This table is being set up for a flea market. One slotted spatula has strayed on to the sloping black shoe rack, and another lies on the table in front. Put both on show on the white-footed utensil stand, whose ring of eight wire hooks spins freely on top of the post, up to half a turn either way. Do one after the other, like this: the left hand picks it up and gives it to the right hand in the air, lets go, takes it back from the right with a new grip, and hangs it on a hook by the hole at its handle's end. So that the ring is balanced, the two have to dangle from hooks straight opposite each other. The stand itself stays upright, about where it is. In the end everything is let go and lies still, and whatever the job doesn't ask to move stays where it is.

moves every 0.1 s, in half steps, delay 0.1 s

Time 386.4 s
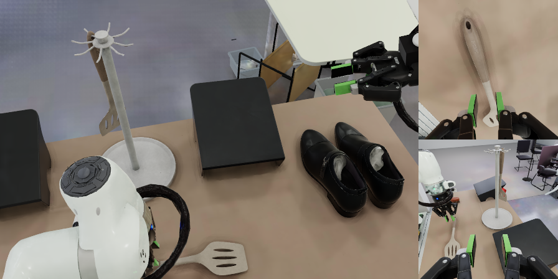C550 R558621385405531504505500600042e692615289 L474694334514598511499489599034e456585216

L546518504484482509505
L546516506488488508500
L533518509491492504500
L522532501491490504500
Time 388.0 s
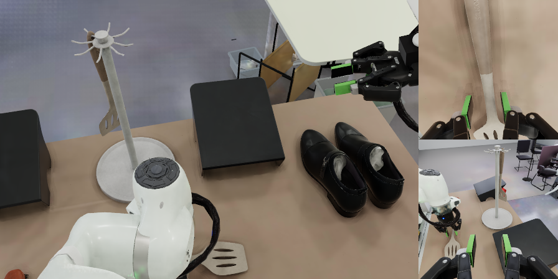C550 R558621385405531504505500600042e692615289 L487709335506600501487500599043e457584235

hold
L498500500500498500460
L500500500500498500460
L500500500500500500460
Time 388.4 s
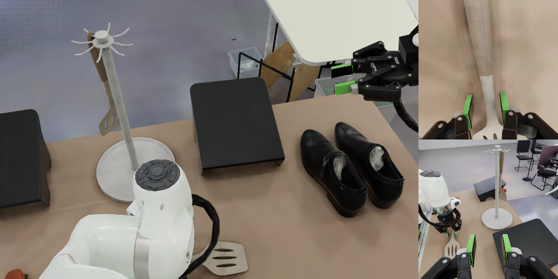C550 R558621385405531504505500600042e692615289 L487710335506600501487500599036e457584236

L500500500500500500469
L500500500500500500478
L500500500498500500485
L500500500498500500485
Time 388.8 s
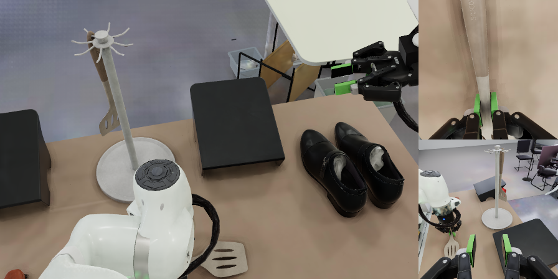C550 R558621385405531504505500600042e692615289 L487710335506600501487500599015e457584236

L500500500500500500485
hold
hold
hold
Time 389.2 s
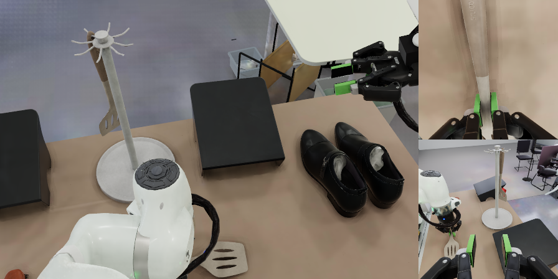C550 R558621385405531504505500600042e692615289 L487710335506600501487500599015e457584236

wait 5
L500488500
L500478500
L500456498500504500490
L500444498500506500490
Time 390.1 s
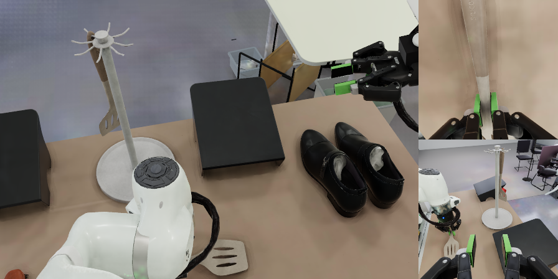C550 R558621385405531504505500600042e692615289 L487707335506600501487499599015e457584233

L502442500507518497490
L502452502513528497490
L500458500516532493490
L500460500518532494490
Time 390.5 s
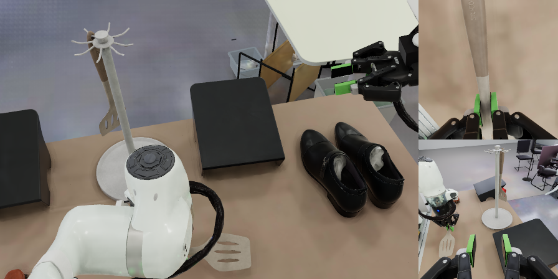C550 R558621385405531504505500600042e692615289 L488696336509599507502493600015e456584225

L502458502518534494490
L502460502517534495490
L504460503517532495490
L503460505518532494490
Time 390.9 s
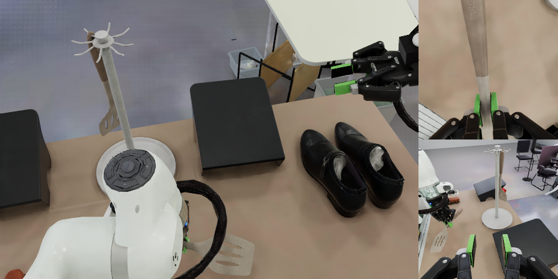C550 R558621385405531504505500600042e692615289 L488688337515597517526479594015e453584217

L504464503520532494490
L503464505519532496490
L505464505521532496490
L505462505519532496490
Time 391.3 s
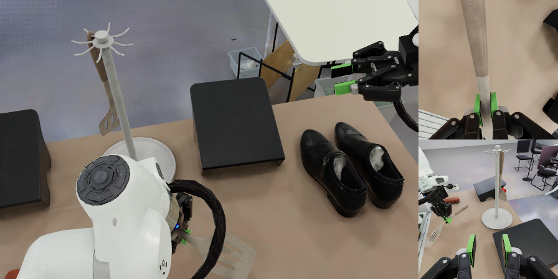C550 R558621385405531504505500600042e692615289 L489679338523594527546465582015e448584210

L503466505520532494490
L505466505521532496490
L507466508523532497490
L505466505523530497490
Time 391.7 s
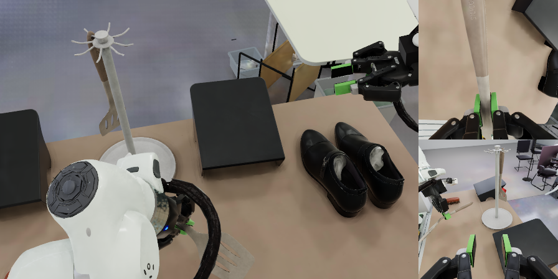C550 R558621385405531504505500600042e692615289 L491672339533588534562453563015e443583207

L507466508524530495490
L507468508523530497490
L507468508523530497490
L507468508523530497490
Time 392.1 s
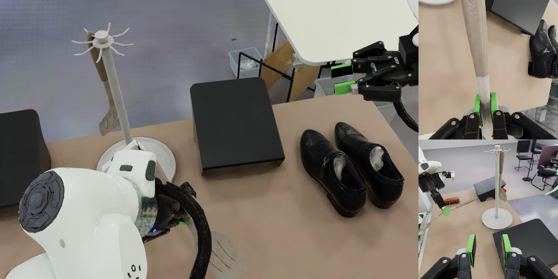C550 R558621385405531504505500600042e692615289 L492664341543581541572442538015e437583205

L507468508525530497490
L509470508525530497490
L508470510527528498490
L508472510527528498490
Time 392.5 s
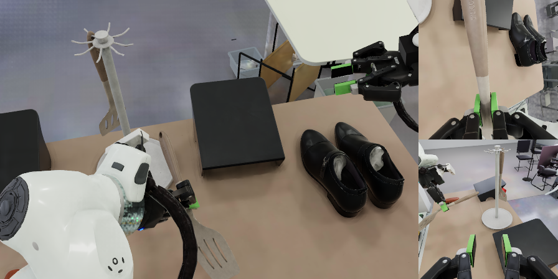C550 R558621385405531504505500600042e692615289 L494657342553572544577437511015e431582205

L510472510527526498490
L510472510527528498490
L510470512527528498490
L510470512527528498490
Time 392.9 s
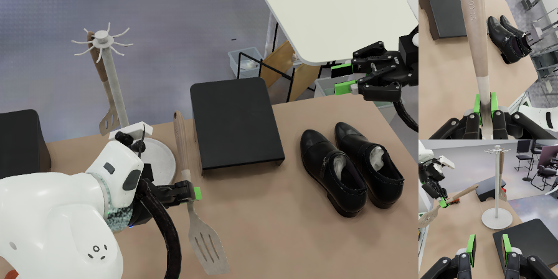C550 R558621385405531504505500600042e692615289 L495651344563562546575437483015e425581206

L510470512529526498490
L512472513529526498490
R491496494500498502506 L512474511529524498490
R482492488499496504505 L509474514529524498490
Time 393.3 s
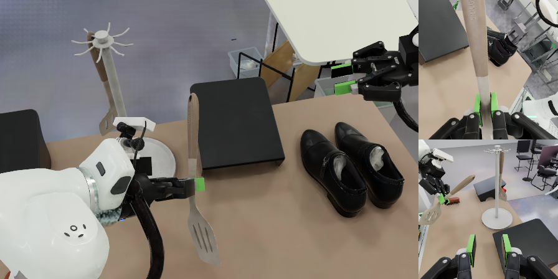C550 R558621385405531504505500600042e692616290 L497645346572552546569443456015e421580209

R463480474500494510500 L510474512531524498490
R450474465499492514500 L512476513531526498490
R466482477500494510500 L508484510517514497490
R468484479500494508500 L506488509515512497490
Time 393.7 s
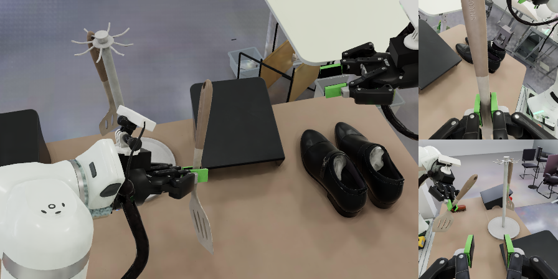C550 R550617380403524500500501600047e693618294 L499640348580542543560453435015e419579212

R461478471500492510500 L509484508522516501490
R456478468499490512500 L506482509521516498490
R454478474499492512500 L506488511520514500490
R455476470499490514500 L510486510525516499490
